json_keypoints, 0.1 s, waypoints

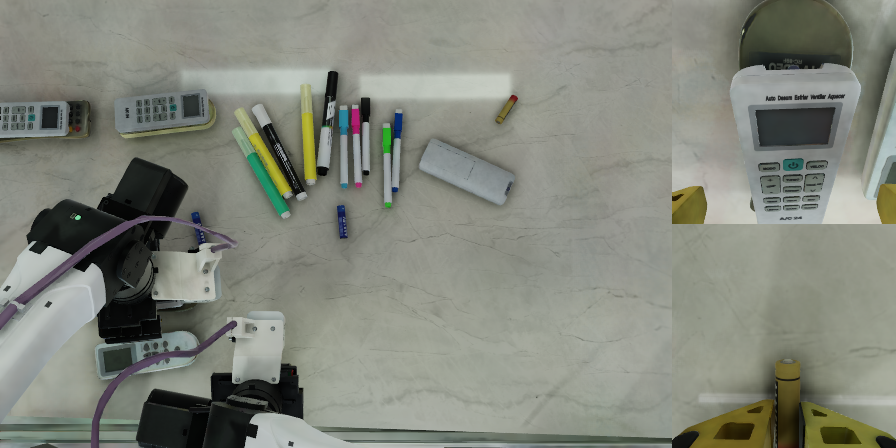R 129 95 14, 34 -2 -94, 0 -100 2, 10. L 229 248 65, -4 20 -98, -99 -11 2, 74. Camera 151 -1 847, 20 1 -98, 0 -100 -1
{"right": {"points": [88.3, 96.5, 126.8, 128.9, 109.5, 13.7, 129.0, 79.8, 14.2]}, "left": {"points": [233.5, 224.3, 182.9, 182.4, 243.1, 66.2, 275.6, 253.7, 64.7]}}

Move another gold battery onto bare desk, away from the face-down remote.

{"right": {"points": [89.0, 96.8, 127.2, 128.8, 107.8, 13.7, 128.7, 79.8, 14.4]}, "left": {"points": [233.7, 223.2, 182.6, 184.0, 242.7, 66.1, 273.4, 252.4, 64.3]}}
